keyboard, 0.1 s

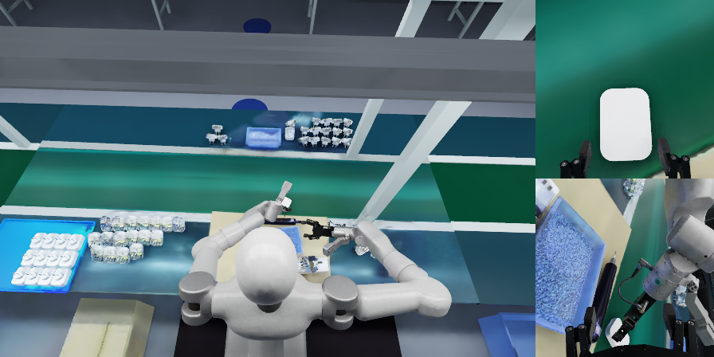R 192 1198 482, -90 36 24, -21 -85 49, 70. L 96 1346 676, 24 82 52, 91 0 -42, 70. Camera 1383, 1 84 54, 100 -1 0

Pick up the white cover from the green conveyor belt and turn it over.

L> d1 f3 w2
